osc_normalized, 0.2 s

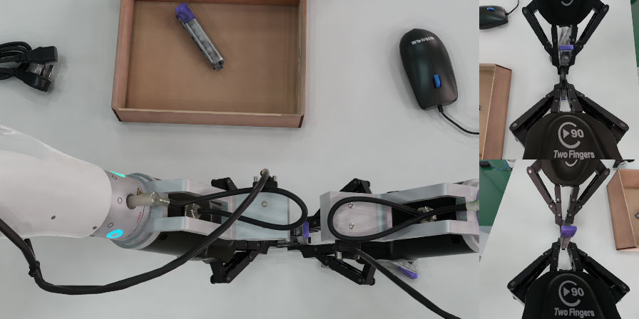R 404 -64 37, 0 67 -74, 100 0 0, 16. L 404 -28 38, 0 -53 -85, -100 0 0, 8. Camera 299 -2 847, 25 1 -97, 0 -100 -1

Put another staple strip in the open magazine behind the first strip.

[0.000, 0.000, 0.000, 0.000, 0.000, 0.000, 1.00, 0.005, -0.003, 0.001, 0.000, 0.000, 0.000, 0.54]
